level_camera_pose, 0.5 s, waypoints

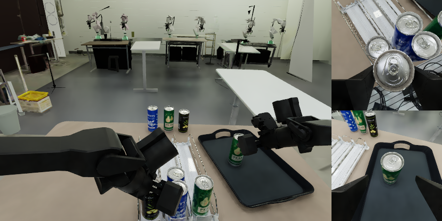R 311 409 537, -26 67 70, 94 0 35, 86. L -34 412 330, 21 86 47, 89 3 -45, 48. Camera 552, 1 47 88, 100 -2 0
R578602384474567570594500535086 L491603333521586547589503455048

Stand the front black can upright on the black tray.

L493592322521585548590503456007
